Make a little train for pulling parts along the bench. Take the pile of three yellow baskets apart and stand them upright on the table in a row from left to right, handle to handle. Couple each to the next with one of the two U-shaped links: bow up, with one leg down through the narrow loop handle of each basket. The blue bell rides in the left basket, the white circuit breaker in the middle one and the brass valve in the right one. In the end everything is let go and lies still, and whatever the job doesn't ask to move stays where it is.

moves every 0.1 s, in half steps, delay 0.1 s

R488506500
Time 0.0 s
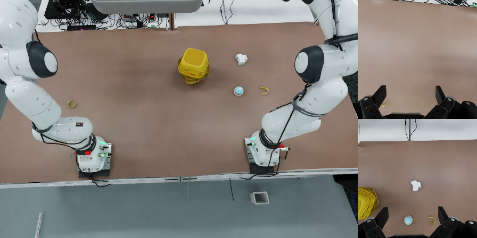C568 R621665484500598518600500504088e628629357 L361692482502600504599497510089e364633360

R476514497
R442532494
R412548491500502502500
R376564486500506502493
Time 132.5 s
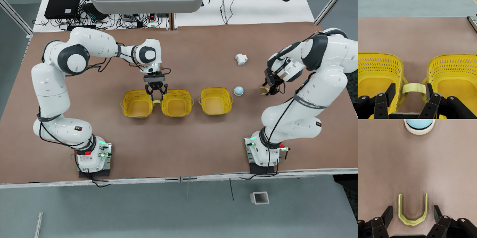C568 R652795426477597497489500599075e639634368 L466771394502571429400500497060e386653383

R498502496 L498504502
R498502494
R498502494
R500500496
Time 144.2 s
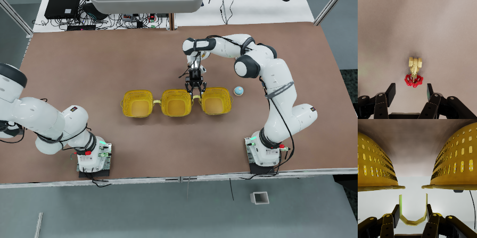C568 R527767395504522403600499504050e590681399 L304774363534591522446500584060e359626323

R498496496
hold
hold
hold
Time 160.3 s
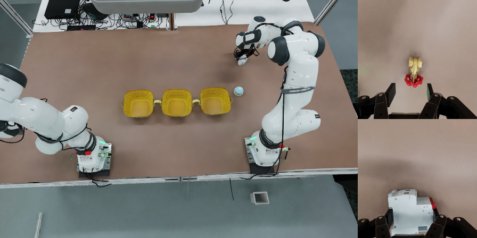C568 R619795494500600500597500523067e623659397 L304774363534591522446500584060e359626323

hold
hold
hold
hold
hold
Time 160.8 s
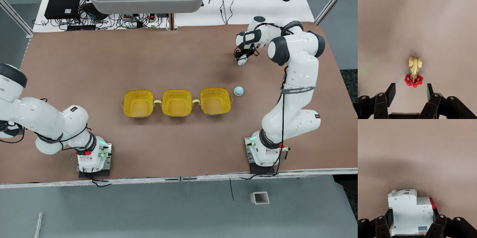C568 R619795493500600500597500523067e623659397 L304774363534591522446500584060e359626323

hold
R502490504
R502482504
R496466500
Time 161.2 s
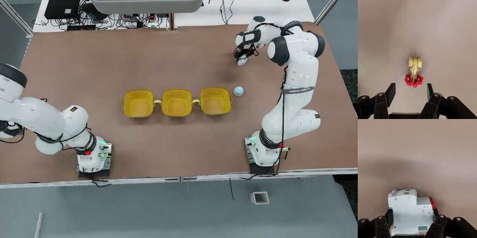C568 R619795493500600499597500523067e623658397 L304774363534591522446500584060e359626323

R492452496
R469442481502502500490
R449440464502506500490
R420438439502512498490
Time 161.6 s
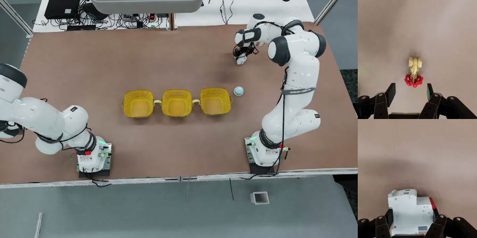C568 R615789492500600498598501522067e622656395 L304774363534591522446500584060e359626323

R396438421502516498490
R377438406502520498490
R371438400504524498490
R373442398504528498490
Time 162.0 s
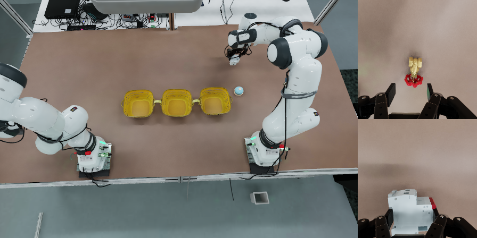C568 R597782482499600498599501513067e616648387 L304774363534591522446500584060e359626323

R377444398504530498490
R381448400504530498490
R381452400504532498490
R381456400504532498490
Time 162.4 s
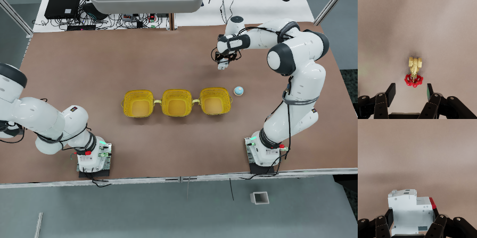C568 R575774467499600498600500496067e610641376 L304774363534591522446500584060e359626323

R379458398504532498490
R379460396504532498490
R381462396504532498490
R383464394504532500490
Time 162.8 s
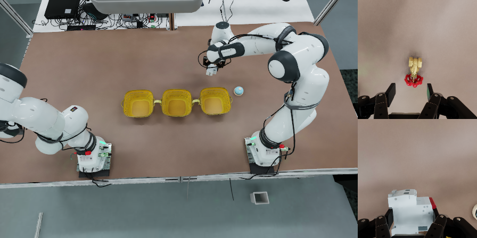C568 R553769450500600498597499477067e606637367 L304774363534591522446500584060e359626323

R383466394504532500490
R385470392504532500490
R385474390504532500490
R387480388506532500490
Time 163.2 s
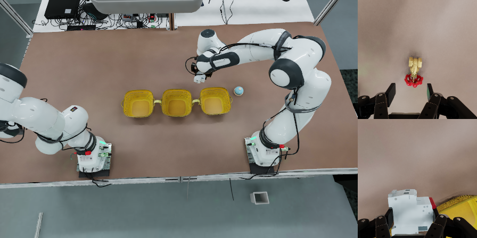C568 R533765432500600498592499460067e603635361 L304774363534591522446500584060e359626323

R387482388506530500490
R387490388504530500490
R383494390504528500490
R383504400504524500490
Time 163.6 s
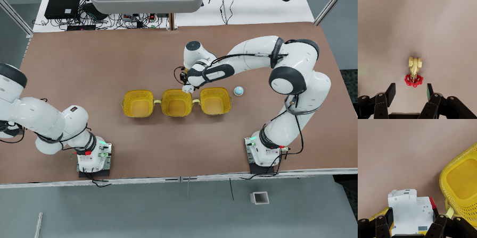C568 R515764412500600498583499445067e599635356 L304774363534591522446500584060e359626323

R381516410504520500490
R400542439504512500490
R419562465502508500490
R446594496
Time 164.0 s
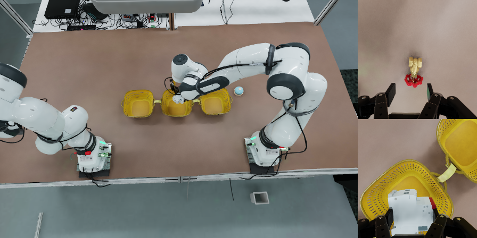C568 R501766394501600499577498436067e594637353 L304774363534591522446500584060e359626323

R461616517
R469622525504500506490
R473618525504498506490
R473596523504498506490
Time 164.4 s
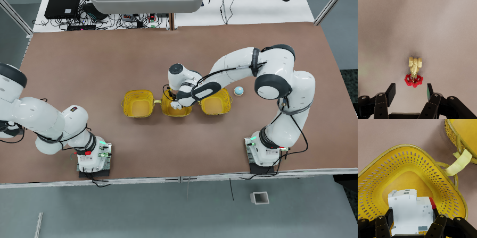C568 R499781392503600498576497435067e586643357 L304774363534591522446500584060e359626323

R473576521504498506490
R471550521504500506490
R471534519506500506490
R473518519506498506490
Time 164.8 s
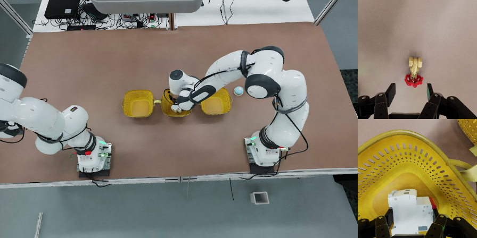C568 R499793393503600498576496435067e580648360 L304774363534591522446500584060e359626323

R473510517506498506490
R476506515504498506490
R476506515504498506490
R478506515504498506490
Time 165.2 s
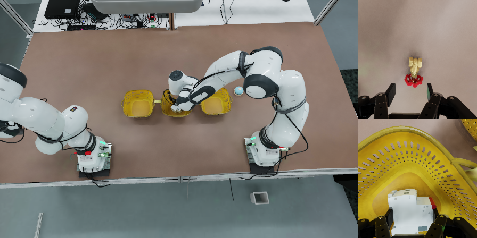C568 R498794393503600498576497435067e579649361 L304774363534591522446500584060e359626323

R478506515504498506490
R482508513
R488508510
R494506506
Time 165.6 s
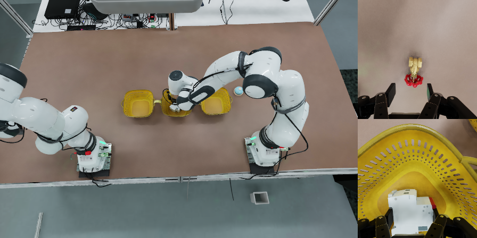C568 R496794394500600499576499435067e579650361 L304774363534591522446500584060e359626323

R498502504
hold
hold
hold
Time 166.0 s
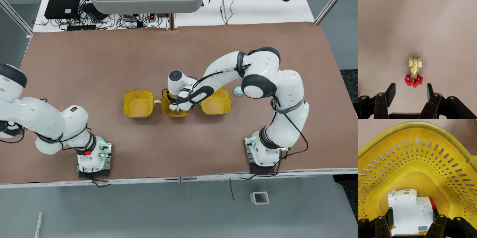C568 R495795395500600500577500436067e578651362 L304774363534591522446500584060e359626323

hold
R502498500500500498514
R502498500500500498513
R502498500500500500513
R502498498500500500509
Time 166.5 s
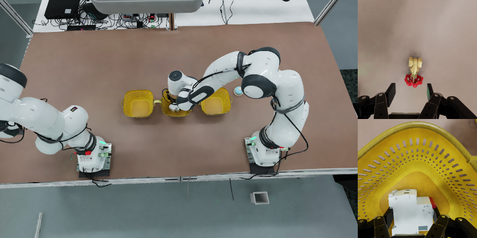C568 R495794395500600500577500436075e578651362 L304774363534591522446500584060e359626323

R504500498
R504500498
R504500498
R504500498
R504500498
R504500498
R504500498
R504488498
R504474498
R504436498
R506400496
R508368496
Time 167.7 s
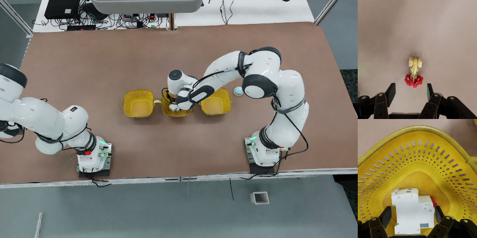C568 R495791396500600501577501436079e580649361 L304774363534591522446500584060e359626323

R510352492
R536368501496492498500
R562394510494484498500
R601424533490460496500
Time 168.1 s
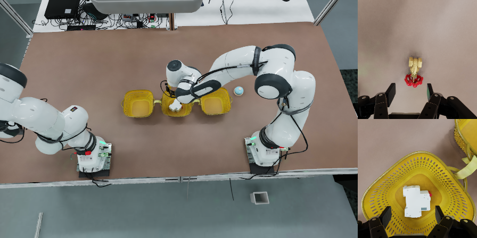C568 R496772398501600503577501437079e588641356 L304774363534591522446500584060e359626323

R627446550486440494500
R642462558484424494500
R644470557482416493500
R643478544480412493500
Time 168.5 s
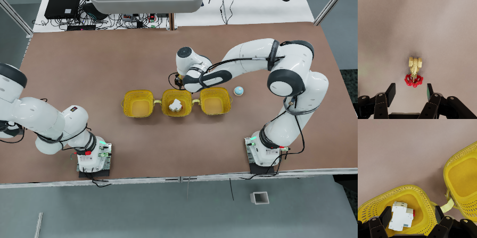C568 R515764409506600501592494462079e598636355 L304774363534591522446500584060e359626323

R641484534478410493500
R643488524478410495505
R647492523476408497505
R658498517476408497506
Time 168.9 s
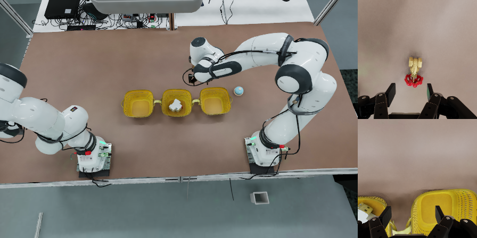C568 R537763418513599496599487508082e606633355 L304774363534591522446500584060e359626323

R664500513476410499500
R670506507478412499500
R672510505478414499500
R672514501480420499500
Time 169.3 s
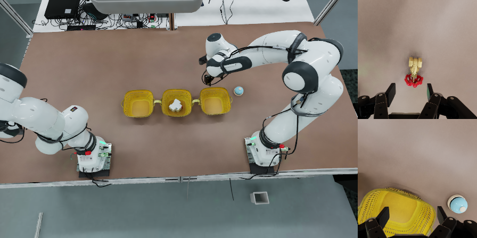C568 R563765423519598490585489552085e613630354 L304774363534591522446500584060e359626323

R668520499480424501500
R652526497482434503500
R638532498486444506500
R608532499490458506500
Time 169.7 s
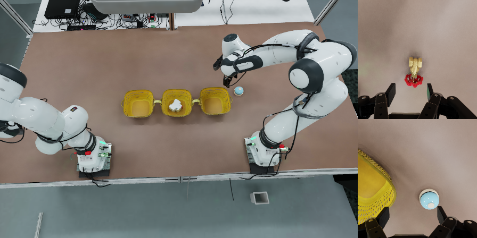C568 R590769424525596487560496580085e618629352 L304774363534591522446500584060e359626323

R584532501494468506500
R550526502498480506500
R524522501500486506500
R506514502502490506500
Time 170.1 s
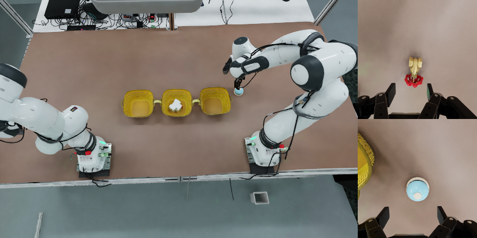C568 R603774424526596486550499587085e621629353 L304774363534591522446500584060e359626323

R498510504502492504500
R498506506500492504500
R498504506500494504500
R496504506500494504500
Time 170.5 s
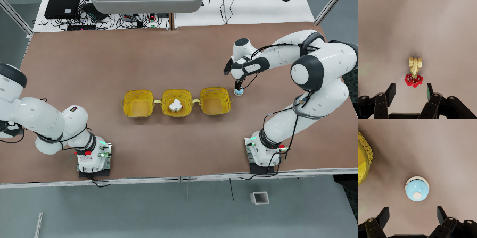C568 R604775423526596486549499587085e621629353 L304774363534591522446500584060e359626323

R496504506500494504500
R498504506
R498504502
R500504500
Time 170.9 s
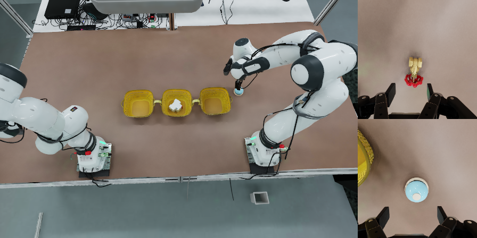C568 R604775424525596487546499589085e621629353 L304774363534591522446500584060e359626323

hold
hold
hold
hold
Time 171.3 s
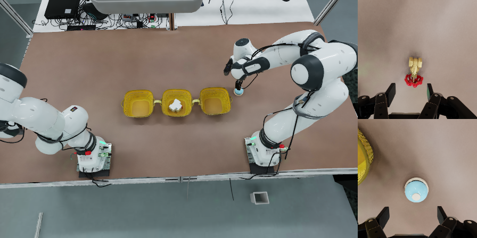C568 R604775424525596487546500589085e621629353 L304774363534591522446500584060e359626323

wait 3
R498510500
R500520502
R506548502
R512572500
R514586498
R514592498
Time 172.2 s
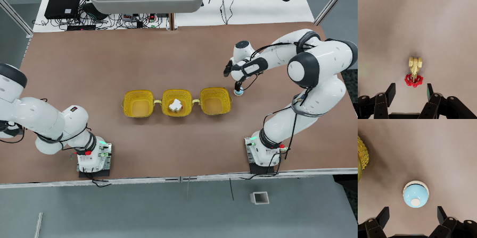C568 R604782424523596487546500589085e619630357 L304774363534591522446500584060e359626323

R512580500
R512566502
R510544506
R506526508504500494500
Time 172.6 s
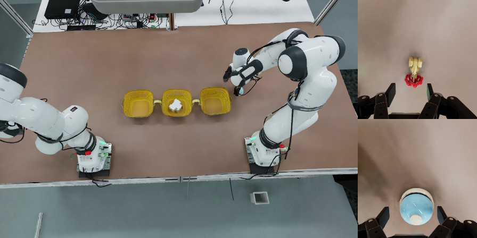C568 R606794423522596486546503589085e616635367 L304774363534591522446500584060e359626323

R504510512504500494500
R502500512504500494500
R502496512504502496500
R502496512504502496500
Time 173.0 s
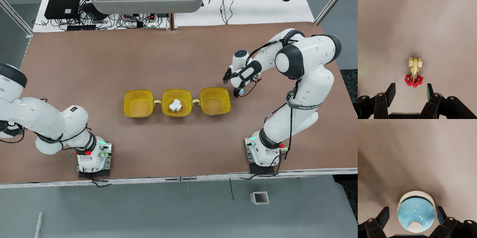C568 R606797423523596486546502589085e615636369 L304774363534591522446500584060e359626323

R502496510504502496500
R502498510502502494500
R502498508
R502498506
hold
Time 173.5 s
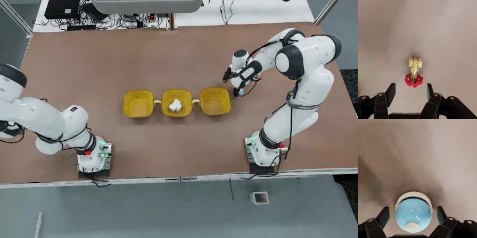C568 R606796424524596487546500589085e615636369 L304774363534591522446500584060e359626323

hold
hold
hold
hold
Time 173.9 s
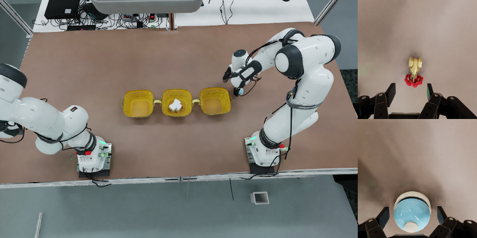C568 R607796424525596487547500588085e615636370 L304774363534591522446500584060e359626323

hold
hold
R496500498
hold
hold
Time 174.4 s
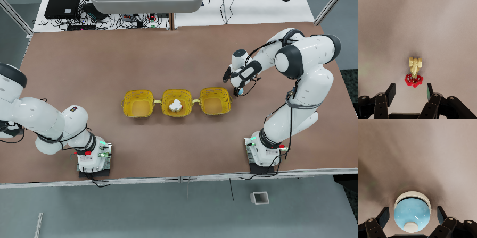C568 R607797424525596487547500588085e615636370 L304774363534591522446500584060e359626323

hold
hold
hold
R500500498500500500460
R500500498500500500460
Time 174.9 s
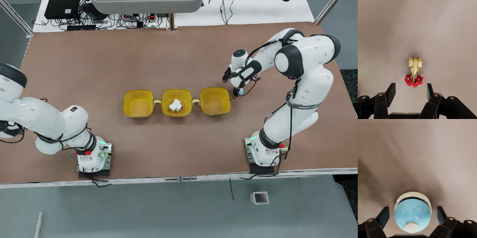C568 R607797424525596487547500589085e614636370 L304774363534591522446500584060e359626323

R500500498500500500460
R500500498502500500460
R500500500502500500460
R500500500500500502460
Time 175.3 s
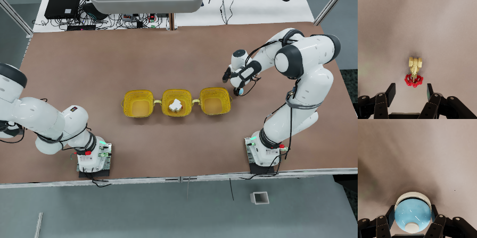C568 R606797424525596487547500588065e614636370 L304774363534591522446500584060e359626323

R502500498500500502460
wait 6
R500490500
R500482500
R494458498
R488434498
R464402493500494502490
R442376486498490504490
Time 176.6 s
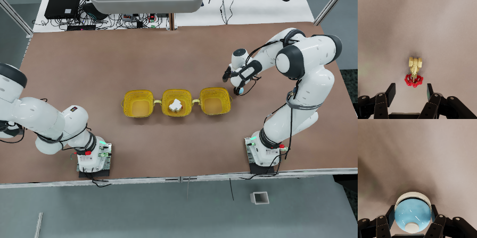C568 R606794425525596487547500588065e615635367 L304774363534591522446500584060e359626323

R409358479498478508490
R387352476496470510490
R367358476496460512490
R357368476496452512490
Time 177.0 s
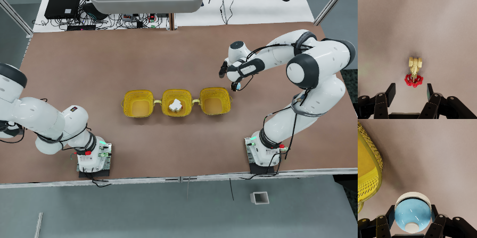C568 R594777423523597489537502593065e618630355 L304774363534591522446500584060e359626323

R349384477494444514490
R343398477494438514490
R339410477494432514490
R333418477494428514490
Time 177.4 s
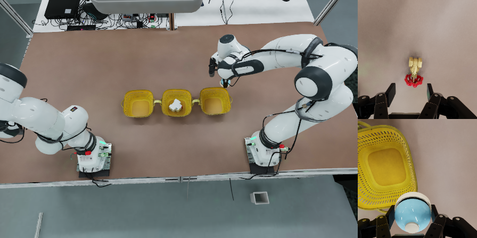C568 R572761420518598494508504600065e619627345 L304774363534591522446500584060e359626323

R329428475494424514490
R327434475494420514490
R323446474496416512490
R319458474496414512490
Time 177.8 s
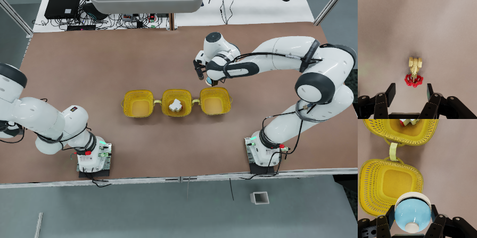C568 R547750417512599501468503595065e616627343 L304774363534591522446500584060e359626323

R315472472496412510490
R311480472498410508490
R309488472502408508490
R307494476506406508490
